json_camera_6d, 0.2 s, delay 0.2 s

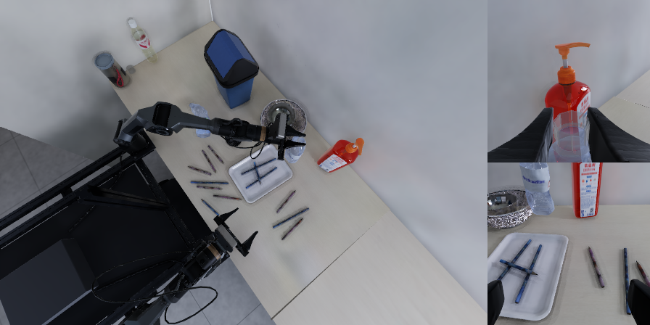R 5 214 706, 71 -54 45, 66 74 -16, 100. L 204 -79 691, 99 14 4, -13 98 -15, 27. Camera 911, 0 -26 -97
{"right": {"position": [0.005, 0.214, 0.706], "rotation": [0.249, -0.410, -0.877, 0.659, 0.736, -0.156], "gripper": 0.100}, "left": {"position": [0.204, -0.079, 0.691], "rotation": [0.060, -0.140, -0.988, -0.131, 0.980, -0.147], "gripper": 0.027}}

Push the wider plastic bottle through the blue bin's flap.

{"right": {"position": [0.005, 0.214, 0.705], "rotation": [0.249, -0.410, -0.877, 0.659, 0.736, -0.157], "gripper": 0.100}, "left": {"position": [0.155, -0.114, 0.641], "rotation": [0.020, -0.155, -0.988, -0.119, 0.980, -0.157], "gripper": 0.000}}
